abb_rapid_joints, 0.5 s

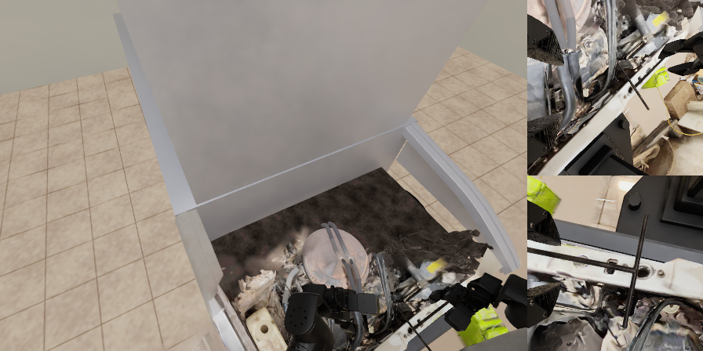R joints 42 -52 14 -134 58 28 69, 136 -293 724, 0 0 -100, 97 24 0, 47. L joints -25 49 -53 -119 -8 14 -73, 255 34 838, -30 -53 -79, -80 59 -10, 59. Camera 243 372 1758, 56 -27 -78, -44 -90 0
T_ROB_R: MoveAbsJ [42.3,-51.7,14.3,-134.1,58.3,28.1,69.4], vmax, fine, tool0;
T_ROB_R: g_MoveTo 46.7;
T_ROB_L: MoveAbsJ [-25.3,48.8,-53.4,-119.3,-8.0,14.0,-73.2], vmax, fine, tool0;
T_ROB_L: g_MoveTo 59.4;

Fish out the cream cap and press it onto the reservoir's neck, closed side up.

T_ROB_R: MoveAbsJ [19.0,-52.5,33.8,-132.4,66.8,1.1,80.6], vmax, fine, tool0;
T_ROB_R: g_MoveTo 47.3;
T_ROB_L: MoveAbsJ [-14.1,54.5,-39.4,-107.6,18.1,-3.9,-65.9], vmax, fine, tool0;
T_ROB_L: g_MoveTo 60.2;
